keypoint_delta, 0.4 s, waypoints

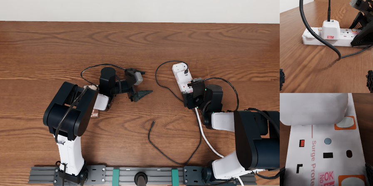R 250 784 307, -20 67 71, 96 0 27, 69. L 38 727 328, 94 21 27, 28 -2 -96, 93. Camera 802, 1 93 36, 100 -2 0

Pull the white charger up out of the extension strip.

R500500500517500504484500494 L523503505
